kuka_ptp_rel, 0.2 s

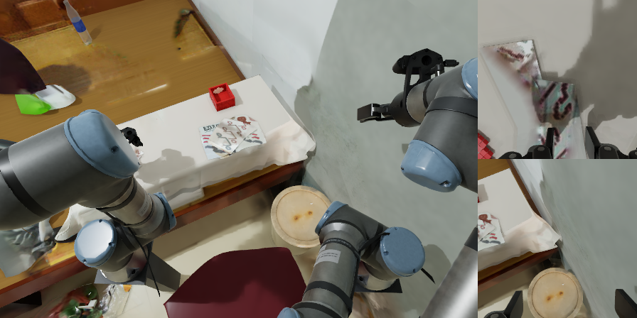R joints 59 -145 115 -84 -74 -28, 265 -317 428, 48 3 -87, 1 -100 -3, 87. L joints -55 -83 -148 -39 90 76, 319 461 27, 0 0 -100, -66 -75 0, 33. Camera -169 0 963, 51 3 -86, 3 -100 -2

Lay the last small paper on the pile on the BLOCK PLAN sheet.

L: PTP_REL {A1 0.00, A2 -0.51, A3 -0.20, A4 0.71, A5 0.00, A6 0.00}
L: GRIP(33.6)
